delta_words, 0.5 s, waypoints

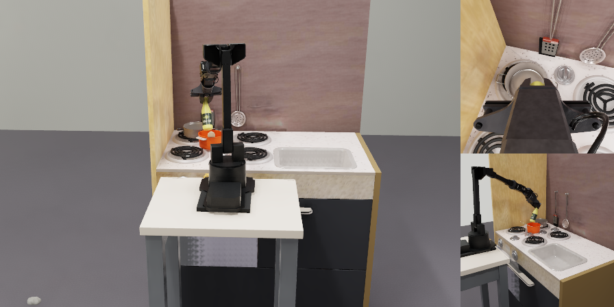R -82 466 1822, -13 69 71, 98 -1 19, 16. Camera 623, 0 34 94, 100 0 0

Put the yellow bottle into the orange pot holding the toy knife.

R right 2 down 22 near 2 tipaway 0 close 16
